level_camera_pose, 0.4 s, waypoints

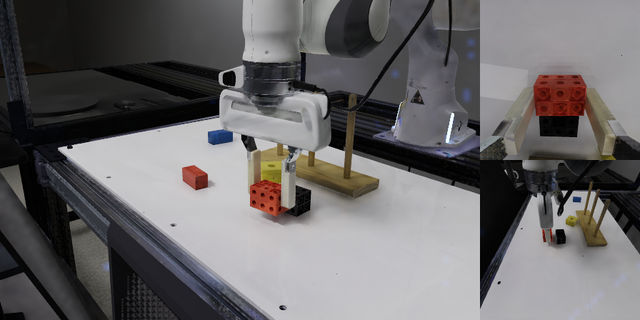R 51 306 682, 1 100 -1, -72 1 69, 57. Camera 352, 0 34 94, 100 0 0
R513576420501600499428501569057

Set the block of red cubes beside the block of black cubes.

R513577420500600500429500570016
